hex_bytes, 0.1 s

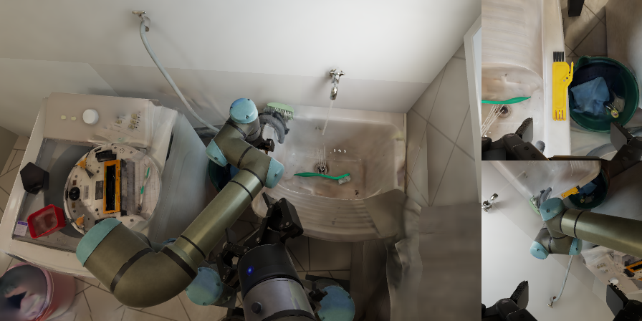R -59 497 91, -26 64 72, -76 33 -56, 88. L -89 1004 428, 1 100 4, -97 0 26, 87. Camera 1413, -13 92 36, 99 14 0

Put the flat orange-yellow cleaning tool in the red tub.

80080080080080080000080080080080580D7FD013
